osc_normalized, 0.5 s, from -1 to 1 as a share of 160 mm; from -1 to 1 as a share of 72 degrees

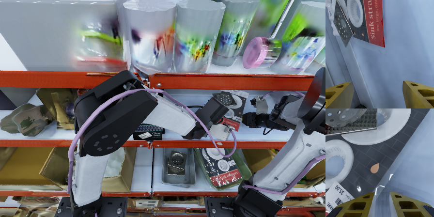R 371 -385 333, 70 20 -68, 15 -98 -13, 14. L 311 -171 387, 68 -39 -62, -53 32 -79, 52. Camera -96 22 874, 70 -2 -72, 0 -100 2

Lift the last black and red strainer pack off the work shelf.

[0.046, 0.380, -0.073, -0.030, 0.082, -0.054, 1.00, 0.000, 0.000, 0.000, 0.000, 0.000, 0.000, -0.11]
